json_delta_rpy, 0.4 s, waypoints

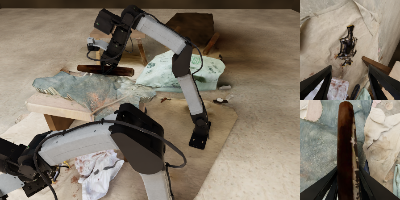R 402 -114 321, 46 13 -88, 33 -94 3, 36. L 435 296 149, 60 -28 -74, 67 -32 67, 71. Camera -65 539 704, 32 -76 -56, -92 -38 -1

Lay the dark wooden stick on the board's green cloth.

{"right": {"position": {"x": 1.9, "y": 1.0, "z": 0.3}, "rotation": {"roll": 0.1, "pitch": -0.2, "yaw": 0.1}, "grip": 0.09}, "left": {"grip": 0.73}}
